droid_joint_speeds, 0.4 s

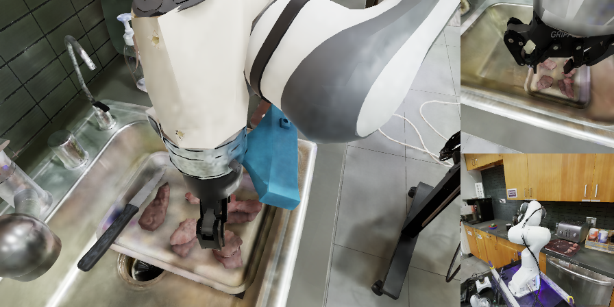R joints 43 60 22 -67 -22 124 40, 400 652 4, -1 3 -100, 46 -89 -4, 71. Camera 252 797 422, 39 -49 -78, -83 -56 -7

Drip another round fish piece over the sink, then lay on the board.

[0.02, 0.21, -0.03, 0.10, -0.02, 0.11, -0.01, 0.19]
